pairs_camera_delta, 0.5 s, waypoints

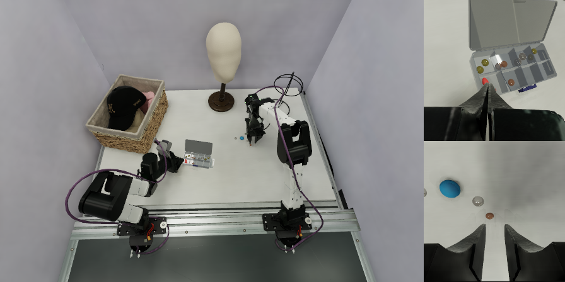R 207 -3 1073, 2 45 89, 100 -2 -1, 23. L -145 89 1009, 57 -48 67, 81 20 -55, 0. Camera 945, 0 -53 -85

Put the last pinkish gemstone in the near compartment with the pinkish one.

R: position x=-7 y=+9 z=+18 rotation rx=+0.5 ry=-1.3 rz=-1.2 grip=+1 | L: position x=-2 y=+17 z=+7 rotation rx=-4.0 ry=-0.1 rz=+0.8
